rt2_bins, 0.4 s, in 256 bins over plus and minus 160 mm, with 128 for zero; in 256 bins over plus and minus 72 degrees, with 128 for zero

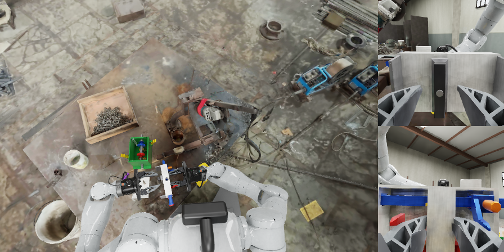R 228 132 193, -16 93 32, 99 17 0, 32. L 225 193 202, 17 -98 -7, -99 -17 0, 44. Camera 51 39 1213, 41 -2 -91, -5 -100 -1

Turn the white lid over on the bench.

0 128 128 128 128 128 128 255 135 202 136 139 130 135 109
